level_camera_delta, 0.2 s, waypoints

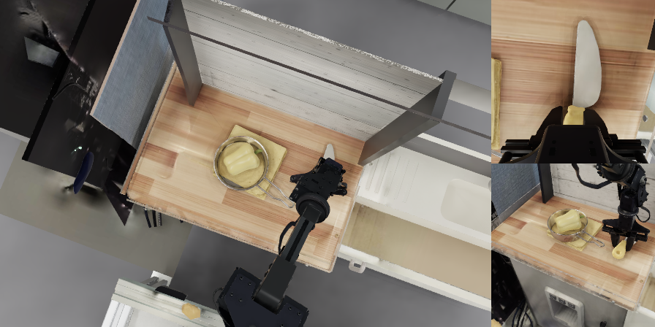R 129 986 84, 1 100 -2, 96 -2 -26, 23. Camera 1005, 0 99 13, 100 0 0

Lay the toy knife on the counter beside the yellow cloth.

R500497500500500500533
